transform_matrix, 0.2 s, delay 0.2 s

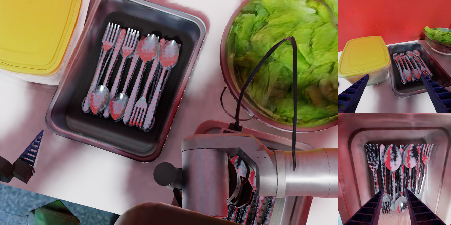R 220 -96 112, 9 -22 -97, -5 -98 21, 46. L 242 318 229, 92 -26 -28, -26 -96 1, 103. Camera 139 2 1130, 20 5 -98, 25 -97 0
right matrix: 0.994 -0.053 0.094 0.220 -0.031 -0.976 -0.216 -0.096 0.103 0.212 -0.972 0.112; gripper: 0.046
left matrix: 0.273 -0.264 0.925 0.242 -0.062 -0.964 -0.257 0.318 0.960 0.013 -0.280 0.229; gripper: 0.103

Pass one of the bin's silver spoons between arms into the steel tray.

right matrix: 0.995 -0.057 0.086 0.222 -0.037 -0.976 -0.217 -0.097 0.096 0.212 -0.973 0.103; gripper: 0.018
